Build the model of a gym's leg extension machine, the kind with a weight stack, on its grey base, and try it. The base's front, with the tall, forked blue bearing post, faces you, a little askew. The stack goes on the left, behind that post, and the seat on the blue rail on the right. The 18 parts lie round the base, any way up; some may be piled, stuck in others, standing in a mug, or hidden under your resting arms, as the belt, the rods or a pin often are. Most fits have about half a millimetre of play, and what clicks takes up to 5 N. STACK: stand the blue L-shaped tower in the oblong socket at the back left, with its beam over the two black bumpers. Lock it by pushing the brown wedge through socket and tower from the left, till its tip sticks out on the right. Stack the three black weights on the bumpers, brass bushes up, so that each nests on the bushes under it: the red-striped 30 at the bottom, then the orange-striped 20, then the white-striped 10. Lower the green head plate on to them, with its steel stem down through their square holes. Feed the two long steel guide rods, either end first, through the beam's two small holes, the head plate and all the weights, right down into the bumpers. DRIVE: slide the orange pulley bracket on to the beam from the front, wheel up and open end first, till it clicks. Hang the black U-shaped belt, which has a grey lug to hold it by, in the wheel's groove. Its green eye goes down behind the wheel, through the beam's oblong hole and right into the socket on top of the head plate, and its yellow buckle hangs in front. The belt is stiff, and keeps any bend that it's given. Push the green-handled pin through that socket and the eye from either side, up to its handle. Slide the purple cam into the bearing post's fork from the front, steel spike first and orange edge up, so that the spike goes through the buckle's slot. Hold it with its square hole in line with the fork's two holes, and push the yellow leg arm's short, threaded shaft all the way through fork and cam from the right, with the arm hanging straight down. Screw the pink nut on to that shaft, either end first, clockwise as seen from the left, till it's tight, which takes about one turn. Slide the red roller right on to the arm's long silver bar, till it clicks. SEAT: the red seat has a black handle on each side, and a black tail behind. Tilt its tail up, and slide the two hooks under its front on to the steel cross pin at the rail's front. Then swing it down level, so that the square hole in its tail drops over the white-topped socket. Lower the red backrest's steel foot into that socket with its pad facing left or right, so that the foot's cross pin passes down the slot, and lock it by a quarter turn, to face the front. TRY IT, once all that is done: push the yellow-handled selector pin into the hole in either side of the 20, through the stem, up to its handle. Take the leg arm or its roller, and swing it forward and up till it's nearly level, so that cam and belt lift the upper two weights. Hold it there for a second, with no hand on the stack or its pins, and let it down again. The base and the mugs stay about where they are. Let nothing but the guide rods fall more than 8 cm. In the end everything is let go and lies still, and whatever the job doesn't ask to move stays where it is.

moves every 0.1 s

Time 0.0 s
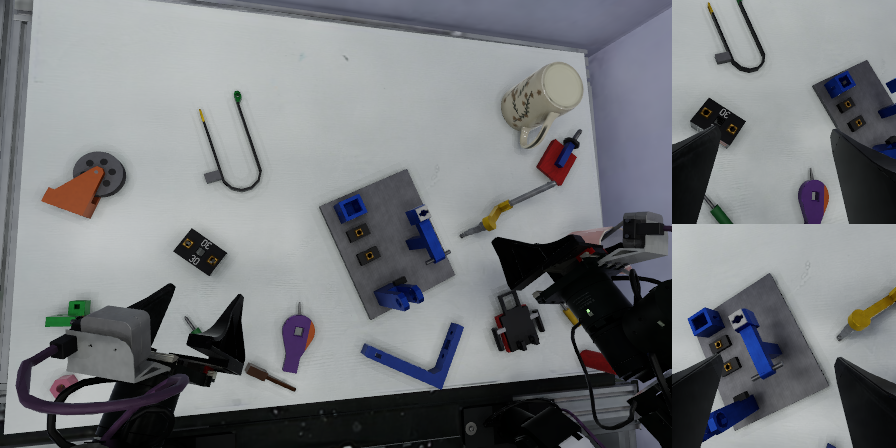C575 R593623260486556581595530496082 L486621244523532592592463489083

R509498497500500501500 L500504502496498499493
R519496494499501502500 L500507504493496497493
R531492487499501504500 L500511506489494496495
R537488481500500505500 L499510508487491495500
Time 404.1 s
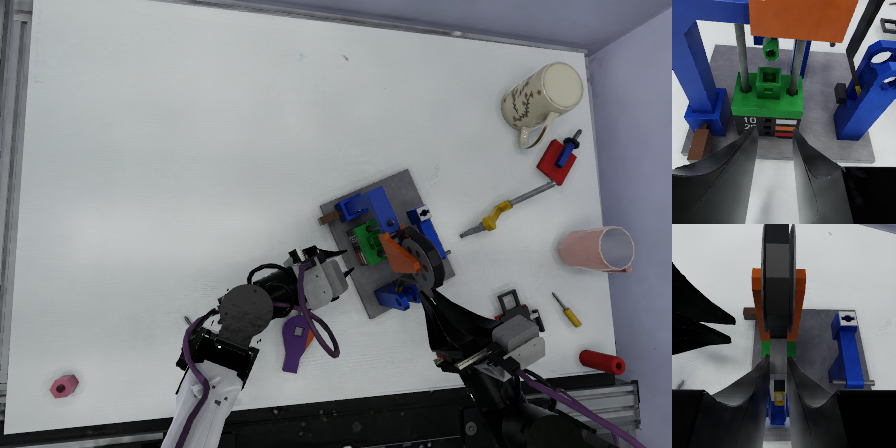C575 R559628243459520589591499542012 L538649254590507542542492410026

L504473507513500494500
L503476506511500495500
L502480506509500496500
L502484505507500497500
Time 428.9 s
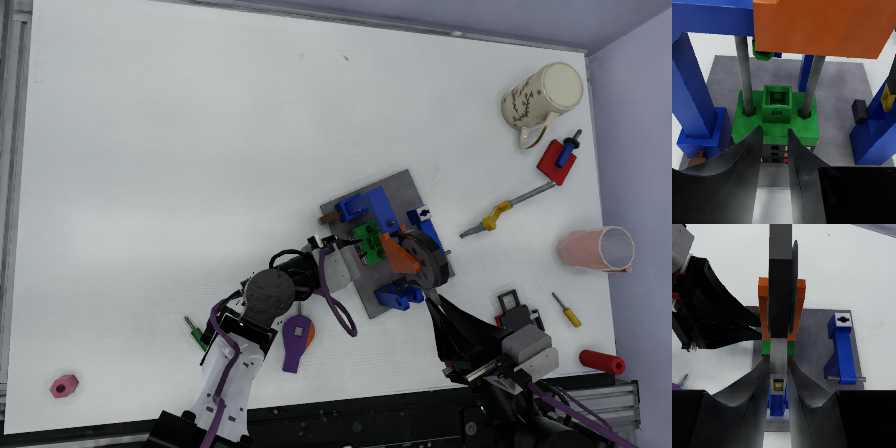C575 R560623241459522589590497542011 L544655259590508542543492410018

R499498501 L492466479510501495500
R499501500 L503446475516502492500
R499503499 L511439473518502491500
R499503499 L515443474518501491500
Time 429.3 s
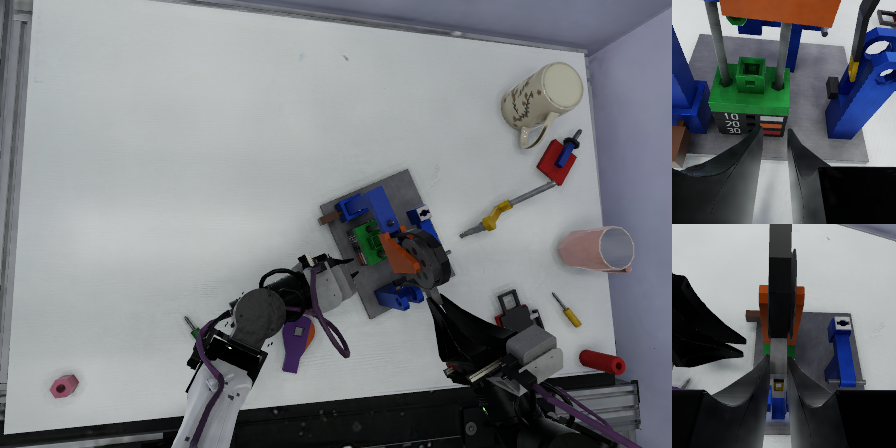C575 R560622241459522589591498542011 L542653250591510541542490410018

R499503499 L513452482516500492500
R500503499 L512457488515499492500
R500503499 L512458493514498492500
R500504499 L513457493515499491500
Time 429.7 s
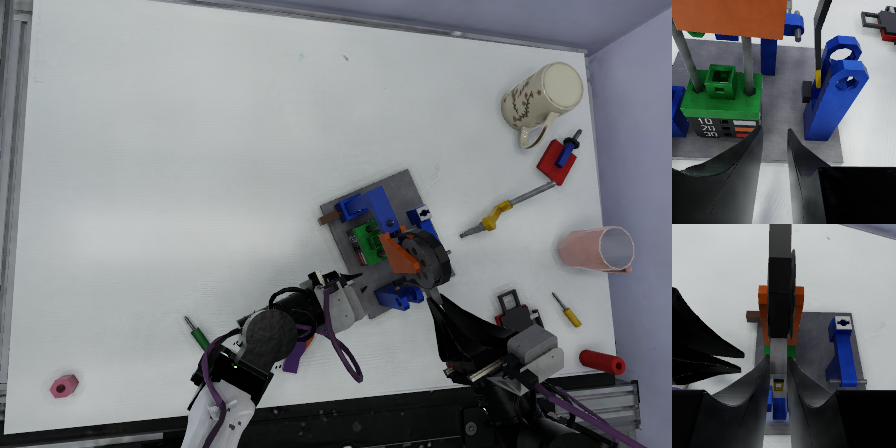C575 R560622241460521589591499542011 L545651245591511541542490410018

R500503499 L514455492515499491500
R500503499 L510457496516499491500
R500503500 L509457497515499490500
R500503500 L509457497516499490500
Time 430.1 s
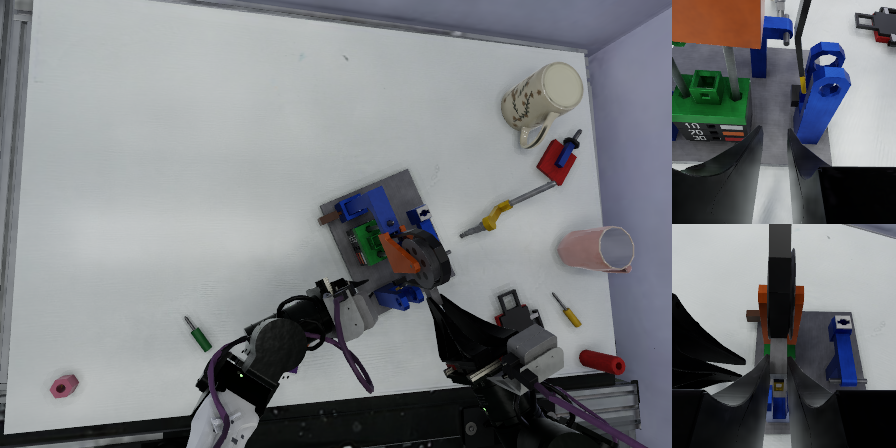C575 R560622241460522589591499542011 L547650243590512541542491410018

R499503500 L511456496516500490500
R499502499 L512454494516500489500
L510454496516500489500
L508455499516499489500
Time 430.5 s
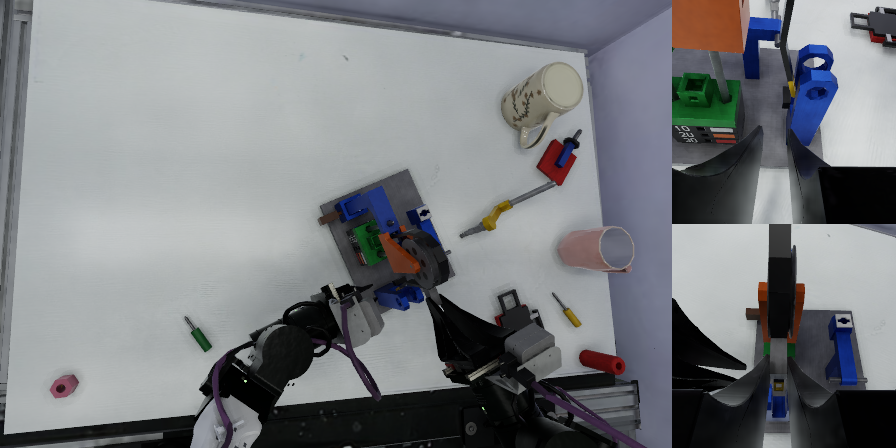C575 R560623241460523589591498542011 L548649242591512541542491410018

L507456501516499489500
L507457501516500489500
L507457501516500489500
L507456500516501489500
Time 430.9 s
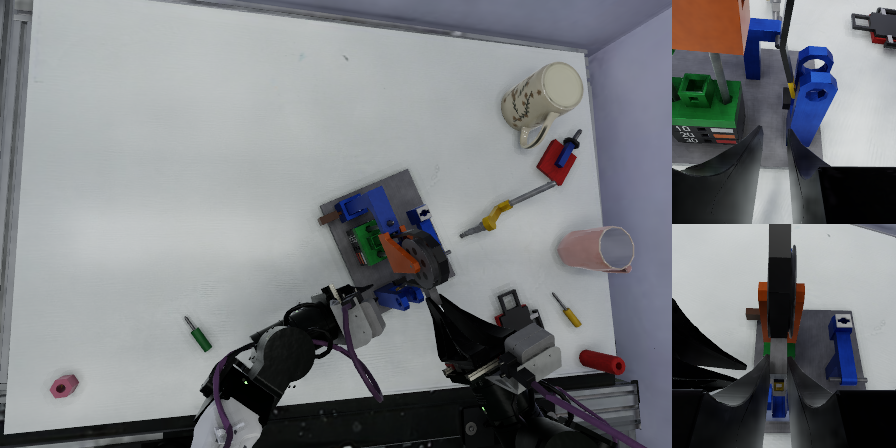C575 R560623241460523589591498542012 L548649241590512541542492410018

L506458501515500489500
L505462502514500490500
L504470504512500491500
L503476503510500493500
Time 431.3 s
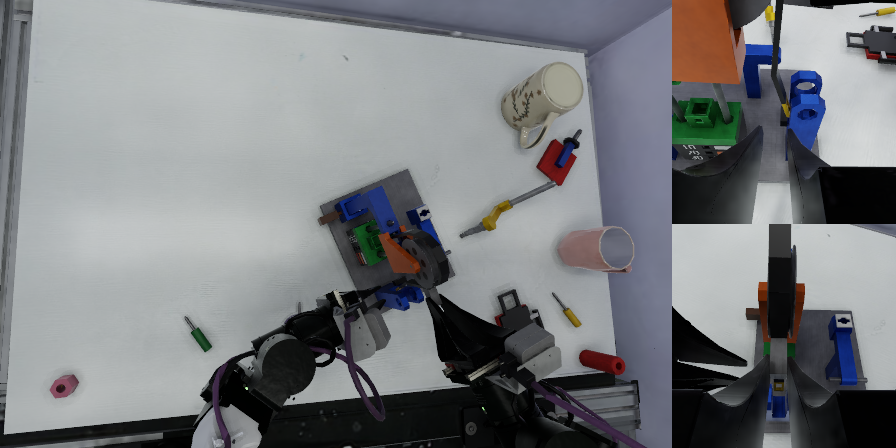C575 R560623241460523589591498542012 L549643241591506542542496409018

L502480503508500494500
L501485502506500495500
L501488502505500496500
L501492501503500497500
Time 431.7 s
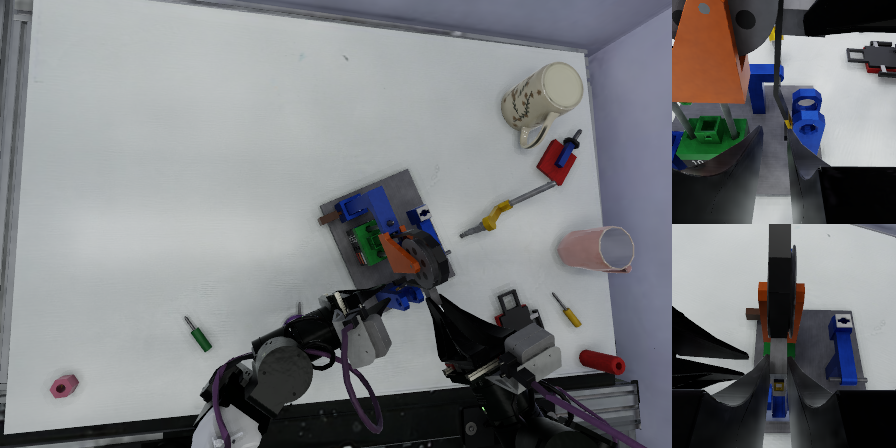C575 R560623241460523589591498542012 L550639242591499542542500409018

L500497501
hold
L500503500
L500505500
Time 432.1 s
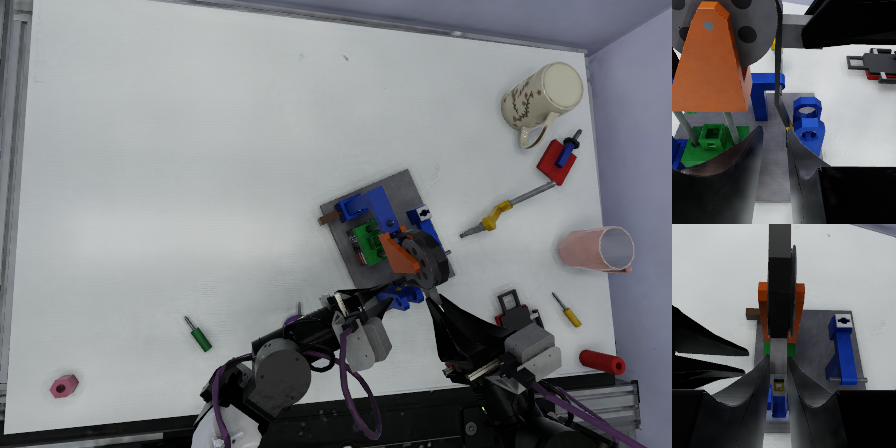C575 R560623241460523589591498542012 L550637242591497542542501409018

L500505500
L500505500
L500505500
L500504499
L500503500
L500502499
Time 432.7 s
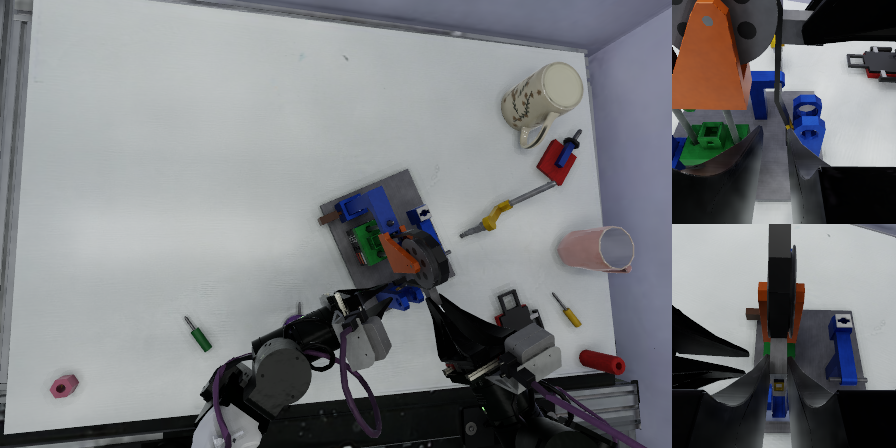C575 R560623241460523589591498542012 L550638242591498542542501409018

L500502500
L505502502
R501501501 L509502504
L513501506
R501501502501500501490 L516496508501500499500
R500501502 L518489511503500497500
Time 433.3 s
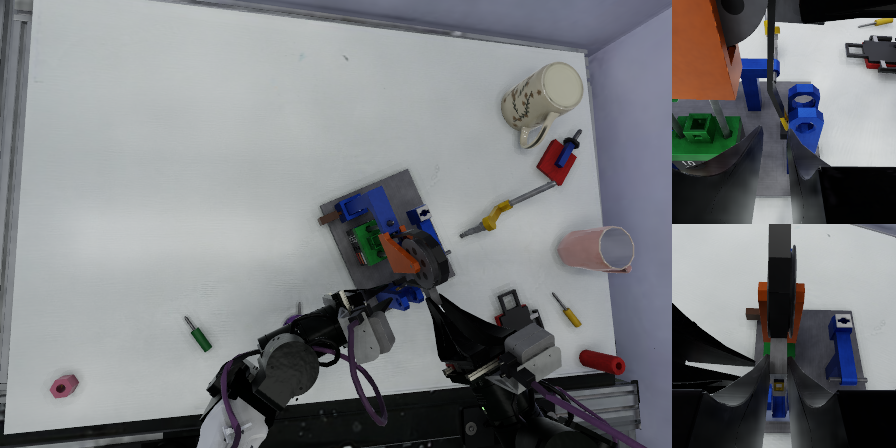C575 R560623241460523589591498542012 L552643242591502541541498409018

R501501502 L519485513504499497500
R501501502 L515483511504499496500
R501501502 L514480510505499496500
R501501502 L514481509504500496500
